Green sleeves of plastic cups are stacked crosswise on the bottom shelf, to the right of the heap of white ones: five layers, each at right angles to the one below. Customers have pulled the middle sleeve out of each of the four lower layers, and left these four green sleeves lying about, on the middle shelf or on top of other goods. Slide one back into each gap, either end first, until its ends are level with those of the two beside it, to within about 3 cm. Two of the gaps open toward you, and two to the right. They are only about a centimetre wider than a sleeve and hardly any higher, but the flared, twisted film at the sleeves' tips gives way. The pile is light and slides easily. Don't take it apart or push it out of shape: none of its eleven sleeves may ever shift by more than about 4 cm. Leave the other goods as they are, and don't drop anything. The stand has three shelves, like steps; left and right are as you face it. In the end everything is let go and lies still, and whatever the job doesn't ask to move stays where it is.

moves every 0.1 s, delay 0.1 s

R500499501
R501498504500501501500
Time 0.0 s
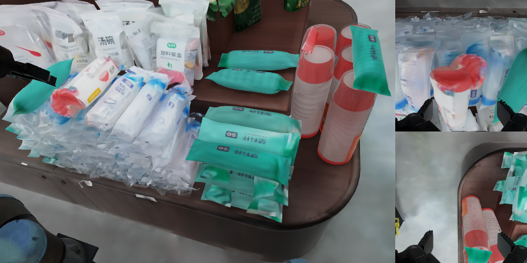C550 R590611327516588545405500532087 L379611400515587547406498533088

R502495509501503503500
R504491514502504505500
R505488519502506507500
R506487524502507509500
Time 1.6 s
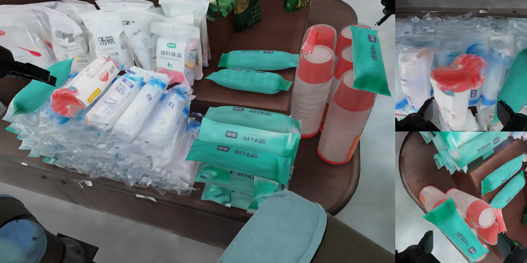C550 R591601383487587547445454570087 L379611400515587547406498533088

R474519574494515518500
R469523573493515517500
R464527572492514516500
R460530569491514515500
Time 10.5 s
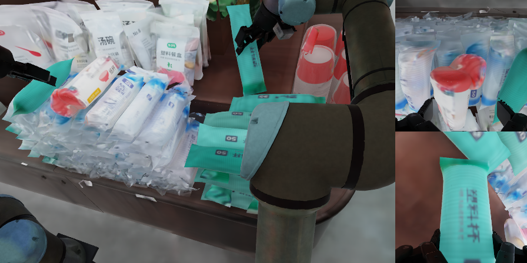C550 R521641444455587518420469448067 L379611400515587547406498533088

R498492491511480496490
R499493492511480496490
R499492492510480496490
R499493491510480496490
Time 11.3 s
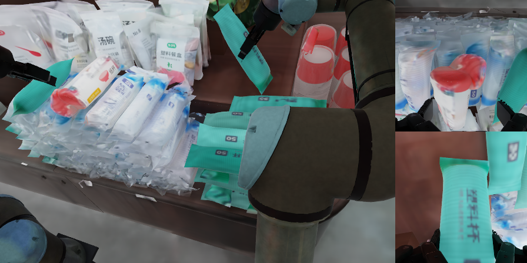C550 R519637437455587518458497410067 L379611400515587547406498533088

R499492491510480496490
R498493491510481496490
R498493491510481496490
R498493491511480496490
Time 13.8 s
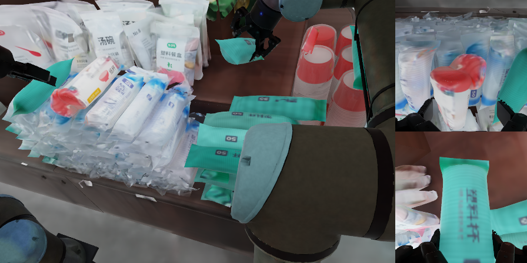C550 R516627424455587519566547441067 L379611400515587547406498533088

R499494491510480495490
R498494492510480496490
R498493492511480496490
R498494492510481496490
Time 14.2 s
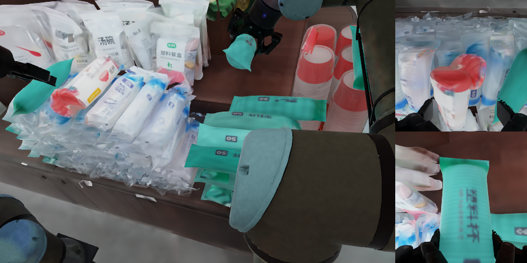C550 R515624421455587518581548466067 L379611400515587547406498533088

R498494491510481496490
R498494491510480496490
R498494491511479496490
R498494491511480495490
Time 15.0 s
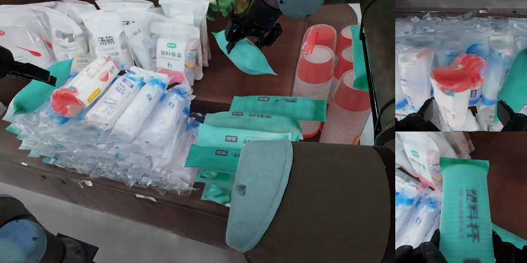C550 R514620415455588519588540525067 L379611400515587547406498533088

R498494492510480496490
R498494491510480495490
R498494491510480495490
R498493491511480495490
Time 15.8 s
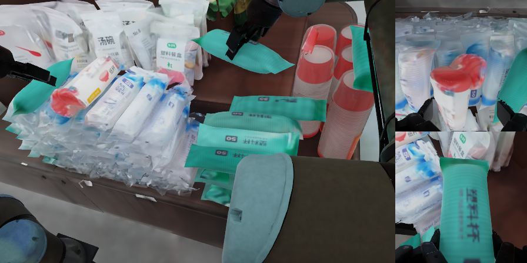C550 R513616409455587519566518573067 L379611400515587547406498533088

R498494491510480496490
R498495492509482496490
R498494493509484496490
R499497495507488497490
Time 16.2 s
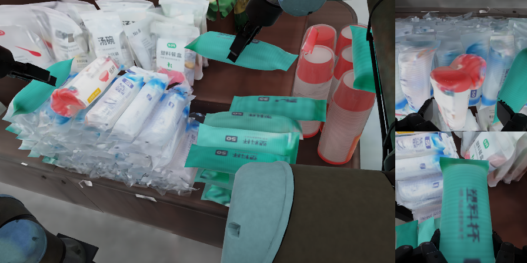C550 R512614407455587519550507586067 L379611400515587547406498533088

R499497495505489498490
R499498497503494499490
hold
hold
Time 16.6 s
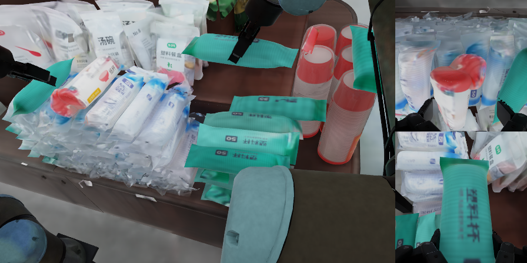C550 R512613405455587519540500592067 L379611400515587547406498533088

hold
hold
R508502498
R530508491500500499490
R560516481499500498490
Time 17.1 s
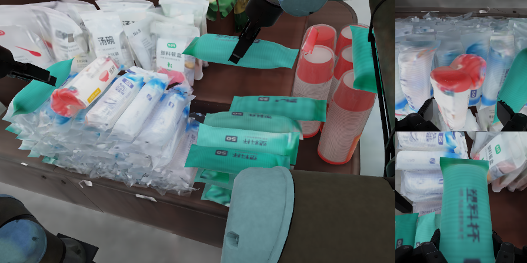C550 R515614404455587519540500592067 L379611400515587547406498533088

R586525466
R601531452499501498490
R606536436
R601539424
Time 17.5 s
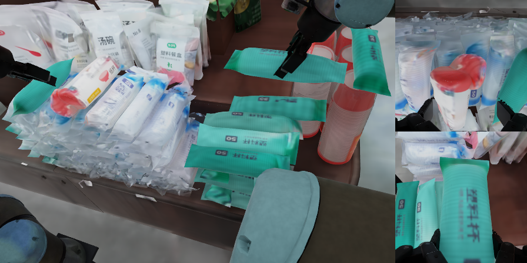C550 R543623392457589518540500592067 L379611400515587547406498533088

R590540416499499501490
R575539415
R558536419501499502490
R541531430502500503490
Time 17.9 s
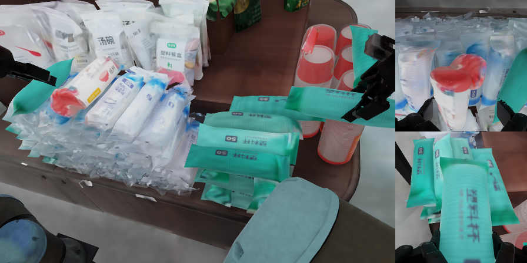C550 R575637363457588518540501592067 L379611400515587547406498533088

R525524445502500503490
R514515466
R505507484
R502502496
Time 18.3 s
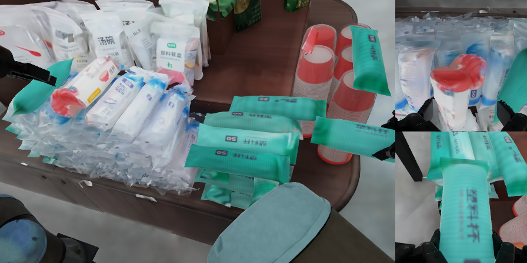C550 R584644345454587520540500592067 L379611400515587547406498533088

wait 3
R502505501
R506517505
R513534510
R518552514
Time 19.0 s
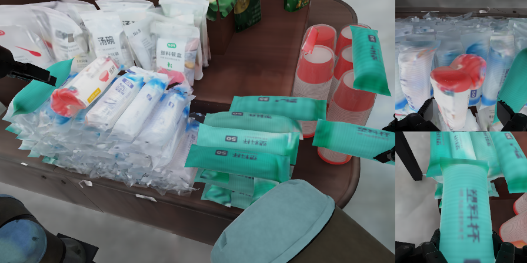C550 R586648345454587519540500592067 L379611400515587547406498533088

R520566516500499500490
R518579515
R514587513500498501490
R509593509
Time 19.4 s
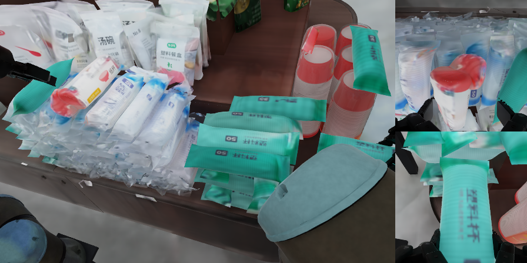C550 R592672350454587519539500592067 L379611400515587547406498533088

R502594506
R495592501500499500490
R489586497
R486577494
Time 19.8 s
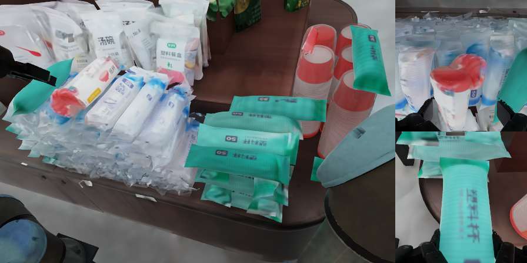C550 R593706352453587518537500593067 L379611400515587547406498533088

R484566492500499500490
R484553491
R486540492
R490524494
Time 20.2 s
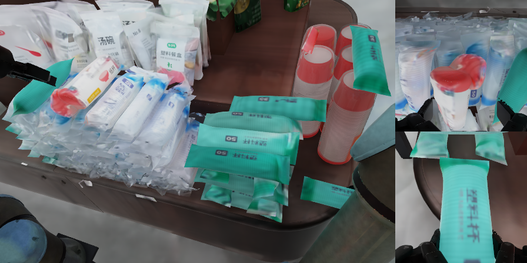C550 R587730349453587518537500593067 L379611400515587547406498533088

R495511498
R498502500
hold
hold
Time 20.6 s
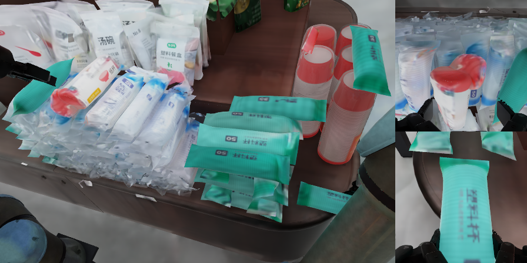C550 R586733348453587518536500593067 L379611400515587547406498533088

hold
R496502503
R491503505500499499490
R488505507
R488504506
R490504505499500499490
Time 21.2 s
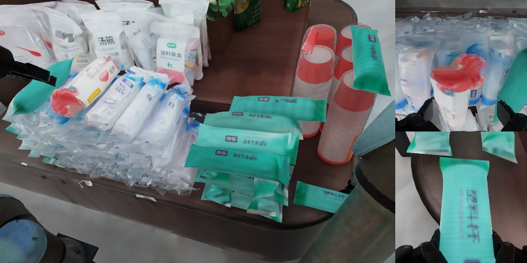C550 R583734350454587518536500593067 L379611400515587547406498533088

R490503505
R491504504
R492504503
R493503503
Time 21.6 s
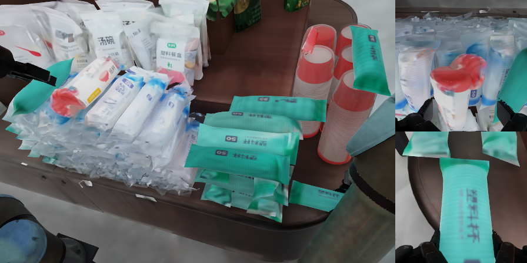C550 R580735352455588517536500593067 L379611400515587547406498533088

R495501502500500499490
R495501502
R495501502
R495501502
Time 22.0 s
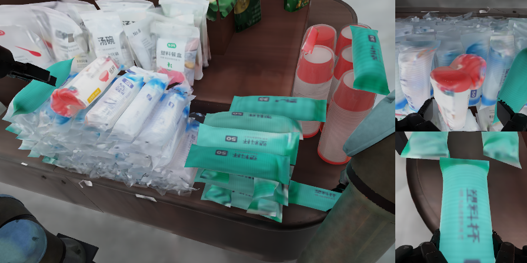C550 R578735352455588517536500593067 L379611400515587547406498533088

R495501501
R495501501500500499490
R496501502
R496500501
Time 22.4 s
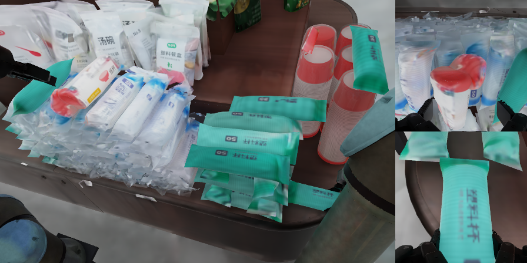C550 R576736353456588517535500593067 L379611400515587547406498533088

R497500501
R497500501
R497500501499500499490
R497500501
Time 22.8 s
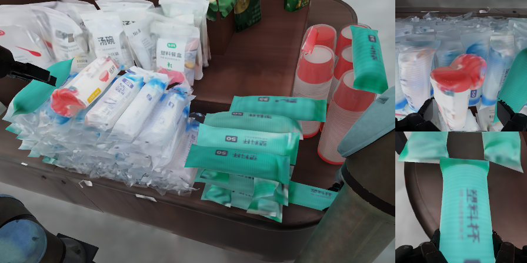C550 R575736354456588517536500593067 L379611400515587547406498533088

R497501501
R498500502
R498500502
R497500501
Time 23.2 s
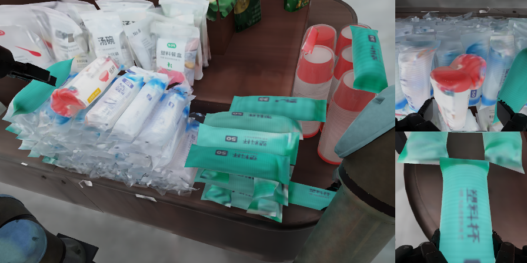C550 R574736354457589516535500594067 L379611400515587547406498533088

R498500501
R497500501
R497500501
R498501501
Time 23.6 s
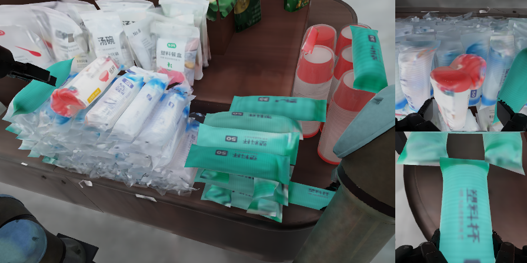C550 R574736354457589516535500594067 L379611400515587547406498533088

hold
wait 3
R494500502500500498490
R489501504
R484502505499500497490
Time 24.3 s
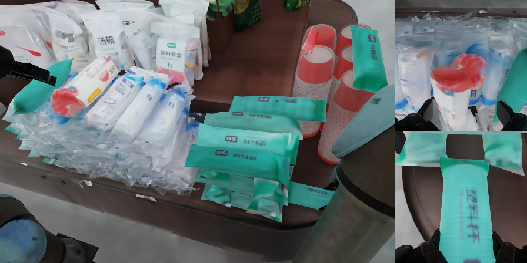C550 R572736355458589516536500593067 L379611400515587547406498533088

R486502505
R485501505
R485501505
R484500506
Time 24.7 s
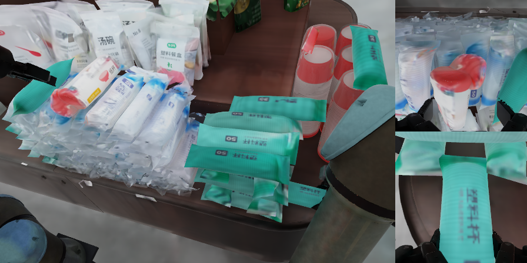C550 R567737357460590515536500593067 L379611400515587547406498533088

R484501505
R484500505
R489500503
R489500504
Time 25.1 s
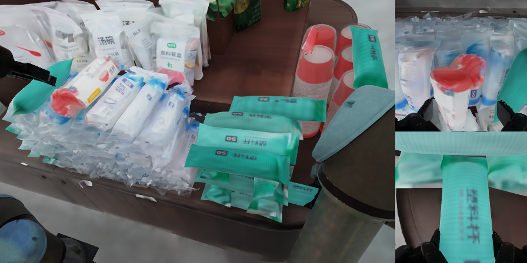C550 R561737359460590515536500593067 L379611400515587547406498533088

R488500505
R484500506
R484500506
R484501506
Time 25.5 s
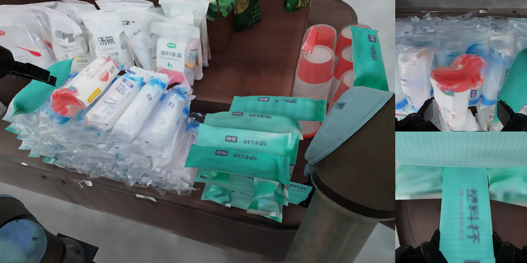C550 R557736361460590515536500593067 L379611400515587547406498533088

R489501504
R492500503
R494500502
R495500502500500500515
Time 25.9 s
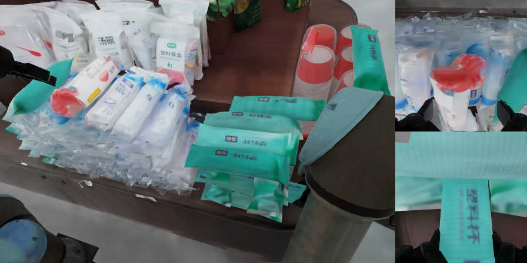C550 R553737362460590515536500593067 L379611400515587547406498533088

R498500501500500500515
R500500500500500500515
R500500500500500500510
hold
